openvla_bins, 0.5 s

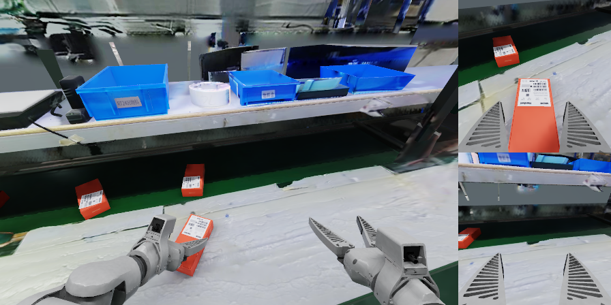R 287 185 498, -1 -25 97, 100 -3 0, 119. L -136 271 602, 22 16 96, 95 17 -25, 118. Base. Camera 657, 0 -81 -58

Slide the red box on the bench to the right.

128 128 128 128 128 128 253 137 142 163 120 127 131 247 128 128 128
